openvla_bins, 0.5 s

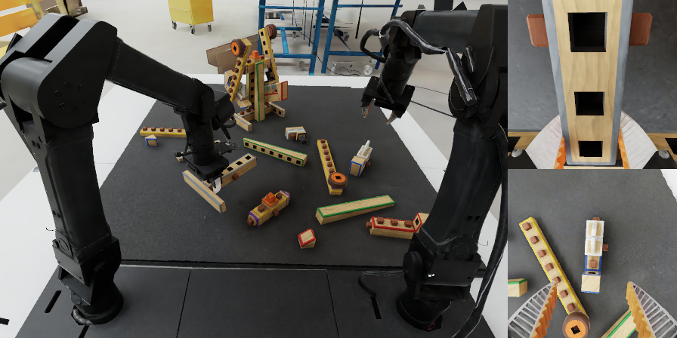R 329 -142 720, 12 50 86, 87 37 -33, 56. L -108 39 690, 6 74 67, 68 46 -57, 31. Camera 557, 1 -77 -64

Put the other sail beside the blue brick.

128 128 128 128 128 128 158 129 136 133 128 127 129 55
